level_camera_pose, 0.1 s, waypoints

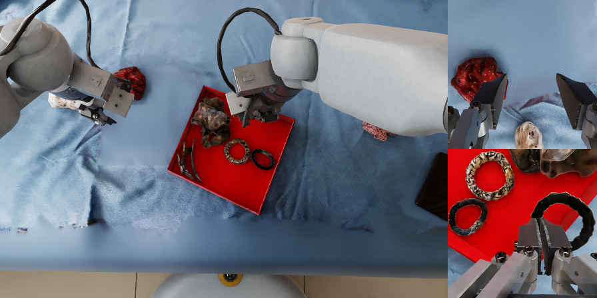R 46 777 224, -20 98 -4, -24 -1 97, 5. L -253 754 233, 9 100 1, -35 4 -94, 51. Camera 856, -2 98 19, 100 2 0
R511694306480598496476499597005 L437689308509600501465504406051

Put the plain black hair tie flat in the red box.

R509699305480598495472499596000 L432689310509600501465504407053
